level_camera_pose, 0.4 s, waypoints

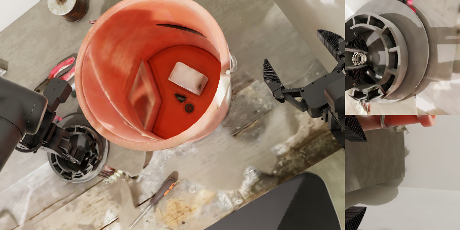R 51 707 219, -44 27 86, 89 -1 46, 105. L -493 825 -7, -4 94 -34, 97 -5 -25, 23. Camera 855, -26 96 11, 97 26 0
R513677305456527586589499546105 L377706248496594466597495475023

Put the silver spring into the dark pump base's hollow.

L376707248496594466597495475036
